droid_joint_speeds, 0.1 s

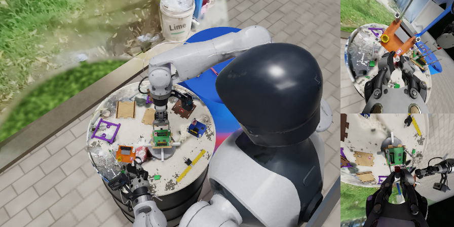R joints 38 -84 -35 -76 -127 -4 -70, 398 19 198, -19 18 -97, -70 66 26, 14. L joints 99 -21 -55 -124 10 4 29, 374 197 122, 87 -47 -13, -33 -77 56, 11. Camera -13 398 1192, 36 -37 -86, -72 -70 0

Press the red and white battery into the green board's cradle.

[-0.21, -0.05, -0.10, 0.02, -0.08, 0.01, 0.21, 1.00, 0.00, 0.00, 0.00, 0.00, 0.00, 0.00, 0.00, 1.00]
